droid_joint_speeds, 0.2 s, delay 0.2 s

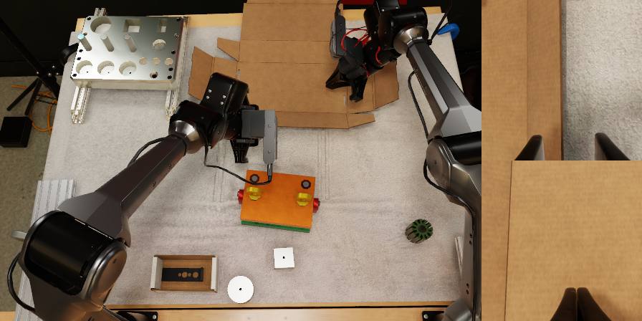R joints 9 139 -121 67 -32 -74, 517 -119 42, 4 55 -83, 100 -7 1, 0. L joints -25 103 -66 27 13 67, 396 47 80, 35 -43 -83, -91 4 -40, 29. Camera 11 33 853, 37 6 -93, 0 -100 -7

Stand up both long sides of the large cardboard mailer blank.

[0.00, -0.02, 0.02, -0.02, -0.01, -0.01, 1.00, -0.10, 0.11, -0.13, 0.01, -0.27, -0.05, 0.72]
